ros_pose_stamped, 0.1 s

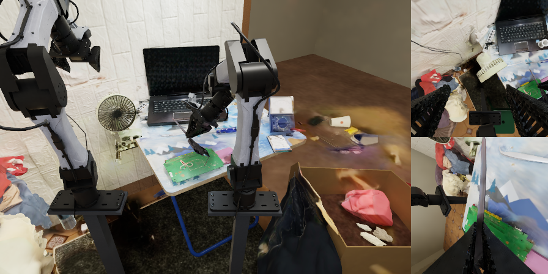R 230 -60 95, -16 66 -74, 57 -55 -61, 11. L 275 270 317, 47 0 -88, 0 -100 0, 94. Camera -518 -122 625, 81 1 -59, 1 -100 0
right_pose: {position: {x: 0.2304, y: -0.0596, z: 0.0948}, orientation: {x: -0.879, y: -0.308, z: -0.037, w: 0.362}}
right_gripper: {position: 0.0115}
left_pose: {position: {x: 0.2750, y: 0.2703, z: 0.3171}, orientation: {x: -0.970, y: 0.001, z: -0.243, w: 0.002}}
left_gripper: {position: 0.0940}

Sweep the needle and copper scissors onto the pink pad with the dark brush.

right_pose: {position: {x: 0.2111, y: -0.0308, z: 0.1126}, orientation: {x: -0.831, y: -0.362, z: -0.071, w: 0.416}}
right_gripper: {position: 0.0000}
left_pose: {position: {x: 0.2750, y: 0.2703, z: 0.3172}, orientation: {x: -0.970, y: 0.001, z: -0.243, w: 0.002}}
